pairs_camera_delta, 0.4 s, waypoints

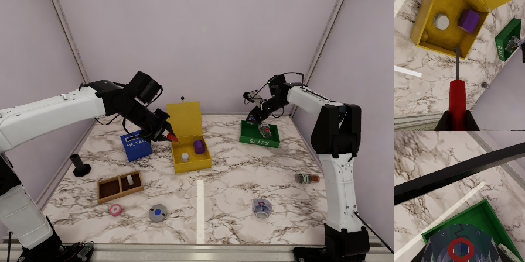R 264 -67 890, -45 34 83, 64 -52 56, 61. L -88 19 620, 53 46 71, 58 -81 9, 18. Camera 643, 2 -76 -65

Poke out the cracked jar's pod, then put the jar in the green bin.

R: position x=+7 y=+13 z=+22 rotation rx=-1.0 ry=+2.8 rz=-0.2 grip=-41 | L: position x=+0 y=+0 z=+0 grip=-18
